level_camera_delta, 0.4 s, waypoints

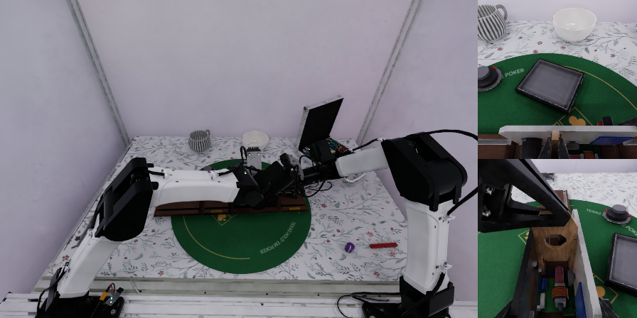R 120 566 526, -94 34 -4, -4 1 100, 63. L 40 531 524, -4 49 87, 100 1 4, 5. Camera 655, 0 65 76, 100 0 0

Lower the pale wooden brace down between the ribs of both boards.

R500500500500500500499 L500519500500500500495
